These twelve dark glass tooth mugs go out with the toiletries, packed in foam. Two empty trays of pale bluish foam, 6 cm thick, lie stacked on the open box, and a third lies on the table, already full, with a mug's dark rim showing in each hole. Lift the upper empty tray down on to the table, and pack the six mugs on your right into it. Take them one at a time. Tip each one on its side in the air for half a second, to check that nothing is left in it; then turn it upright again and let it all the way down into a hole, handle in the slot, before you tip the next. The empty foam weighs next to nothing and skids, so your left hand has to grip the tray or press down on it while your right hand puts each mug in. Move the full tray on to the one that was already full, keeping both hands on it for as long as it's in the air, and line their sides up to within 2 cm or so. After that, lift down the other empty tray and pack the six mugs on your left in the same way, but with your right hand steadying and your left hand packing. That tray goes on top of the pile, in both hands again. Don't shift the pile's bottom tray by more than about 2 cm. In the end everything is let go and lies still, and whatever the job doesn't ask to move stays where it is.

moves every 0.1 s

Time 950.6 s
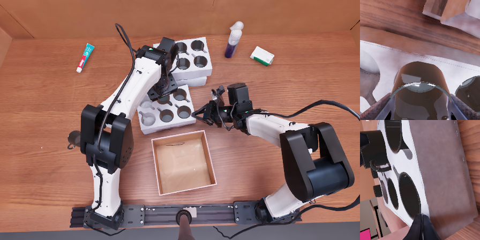C571 R511683321419555521555583493000 L482683337499600501590501544047

R502510496497501497500 L499518501495501501490
R502510496497501497500 L499505501
R502510496497501497500
R502510496497502497500
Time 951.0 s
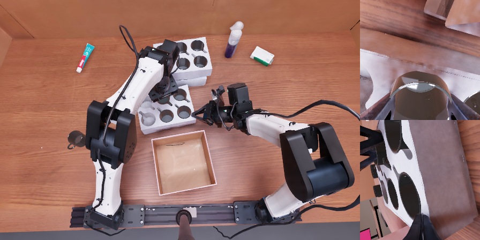C571 R511683321419555521555583493000 L483685337498600498590503544047

R502510496497501497500
R502510496497501497500
R502510496497501497500
R502510496497501497500
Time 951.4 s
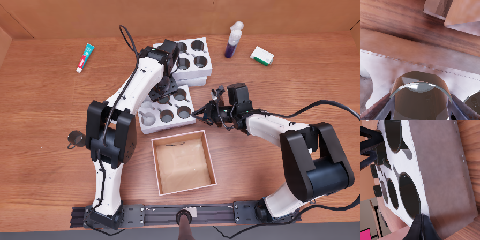C571 R511683321419555521555583493000 L482685337498600498590503543047

R502510496497502497500
R502510496497502497500
R502510496497501497500
R502510496497501497500
R502510496497502497500
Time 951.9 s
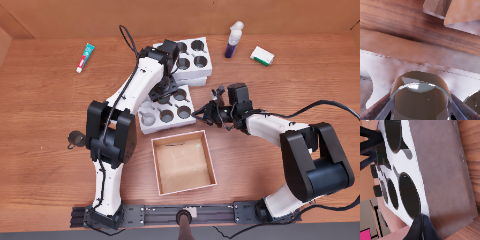C571 R511683321419555521555583493000 L483685337498600498590503543047

R502510496497501497500 L500500499500499500516
R502510496497501497500 L500500499500499500516
R502510496497501497500 L500500499500499500510
R502510496497501497500
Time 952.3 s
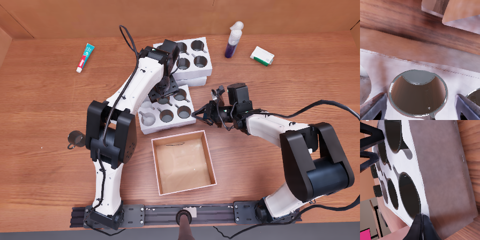C571 R511683321419555521555583493000 L483685337499600498590502543061

R502510496497501497500
R502510496497501497500
R502510496497501497500 L499491499502500500500
R502510496497501497500 L499483499504500499500
R502510496497502497500 L484476493506494498500
R502510496497501497500 L469469485508489497500
R502510496497501497500 L449469477509481497500
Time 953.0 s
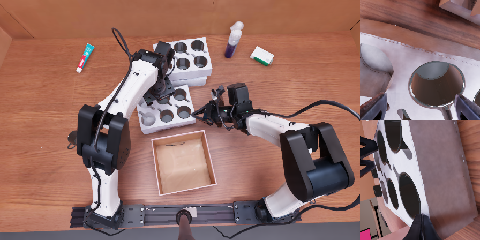C571 R511683321419555521555583493000 L477682334500600500588500548061

R502510496497501497500 L436475473508475497500
R502510496497501497500 L431485468506471497500
R502510496497501497500 L430492466504470498500
R502510496497501497500 L432494465504468498500
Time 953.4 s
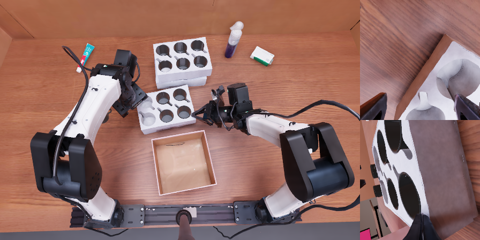C571 R511683321419555521555583493000 L454678325501600506569495573061

R502510496497502497500 L433493465505467498500
R502510496497502497500 L433493466506465498512
R502510496497501497500 L433494466506464498512
R502510496497501497500 L434495465505463498506
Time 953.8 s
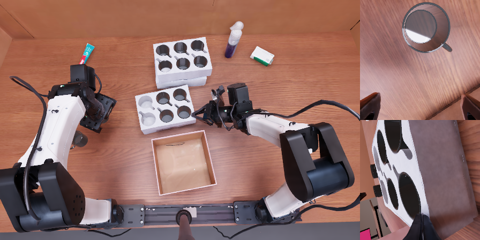C571 R511683321419555521555583493000 L433677316500600510540491591073

R502510496497501497500 L435496464505462498500
R502510496497502497500 L435496465505462499500
R502510496497501497500 L435496465506461499500
R502510496497501497500 L456504475502472499500
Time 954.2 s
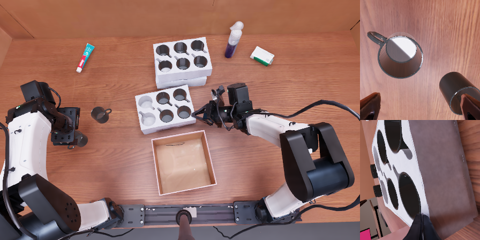C571 R511683321419555521555583493000 L406676304496599513493487599073

R502510496497501497500 L477512484498483498500
R502510496497501497500 L494512493498493498500
R502510496497502497500 L499511496498497498500
R502510496497501497500 L499506496
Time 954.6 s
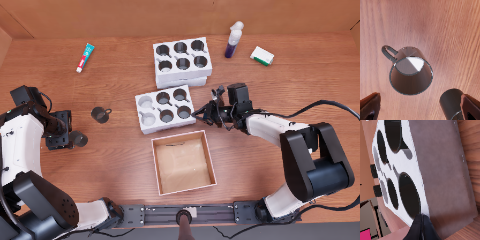C571 R511683321419555521555583493000 L403677303496599512484488598073

R502510496497501497500 L500505496
R502510496497502497500 L500505496
R502510496497501497500 L500505496
R502510496497501497500 L500505496
R502510496497502497500 L501504498
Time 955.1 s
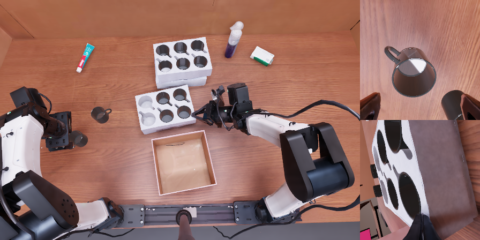C571 R511683321419555521555583493000 L403678302496599511483488598073

R502510496497502497500 L501502499
R502510496497501497500
R502510496497501497500
R502510496497502497500
R502510496497501497500
R502510496497501497500 L500513500496500498500
R502510496497501497500 L499527501491500495500
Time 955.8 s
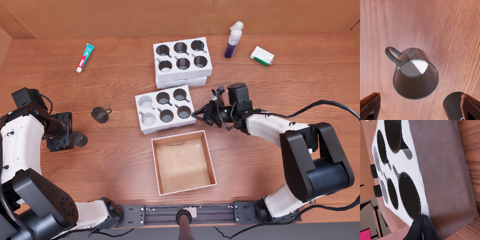C571 R511683321419555521555583493000 L403681302498600508482491598073

R502510496497502497500 L500533500489500494500
R502510496497502497500 L499528502491500495500
R502510496497501497500 L496510506497500498500
R502510496497501497500 L495499508
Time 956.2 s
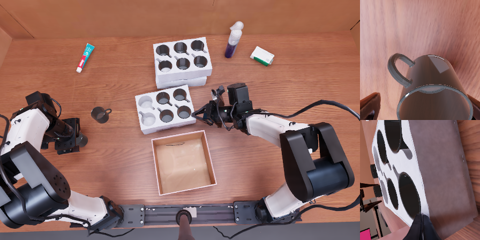C571 R511683321419555521555583493000 L405692299506600496482505598073

R502510496497502497500 L494492510503500502500
R502510496497501497500 L493491510503500502500
R502510496497501497500 L494492510503500502500
R502510496497502497500 L494492510503500502500
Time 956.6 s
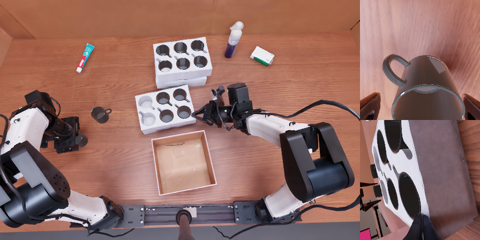C571 R511683321419555521555583493000 L404691300505600497482504598073

R502510496497501497500 L496494506
R502510496497501497500 L498497503
R502510496497502497500 L499498501500500501464
R502510496497501497500 L500499500500500500464
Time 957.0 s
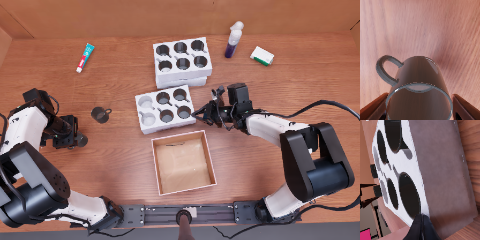C571 R511683321419555521555583493000 L403690302504600498482502598054

R502510496497501497500 L500499500500500500483
R502510496497501497500 L500499500500500500487
R502510496497501497500 L500499500500500501487
R502510496497502497500 L499499500500500501487
R502510496497502497500 L500486501503500502490
R502510496497501497500 L500473501506501504490
R502510496497501497500 L504455513517507511490
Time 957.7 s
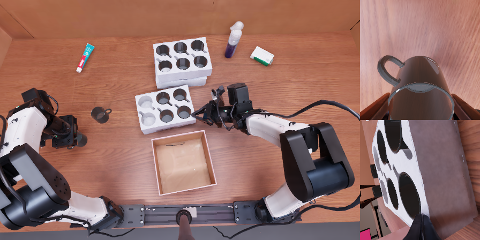C571 R511683321419555521555583493000 L403687302503600501482500598051

R502510496497501497500 L509441524527513517490
R502510496497501497500 L518447531531519520490
R502510496497502497500 L527464529528524519490
R502510496497501497500 L530479528525525519490
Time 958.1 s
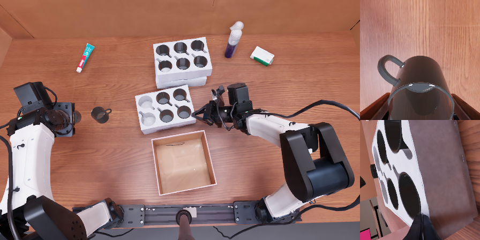C571 R511683321419555521555583493000 L406668316484590541503459591051

R502510496497501497500 L531483527525525520490
R502510496497502497500 L531479529527523521490
R502510496497502497500 L531478529527522521490
R502510496497501497500 L531479529527520522490
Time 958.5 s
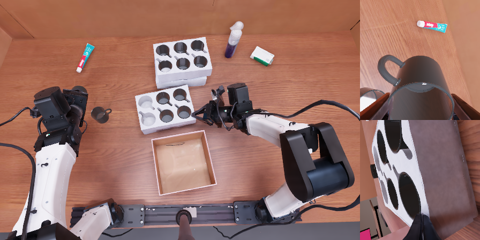C571 R511683321419555521555583493000 L414658329480566572531434569051

R502510496497501497500 L531482528527519522490
R502510496497502497500 L532483528528517522490
R502510496497501497500 L532486530528515522490
R502510496497501497500 L529499524520511519490
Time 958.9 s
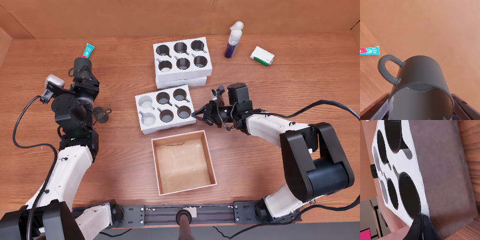C571 R511683321419555521555583493000 L424642345485517597559423523051

R502510496497501497500 L524508519513508516490
R502510496497501497500 L515511508505505511490
R502510496497501497500 L509512501500503507490
R502510496497502497500 L506509496499502505490
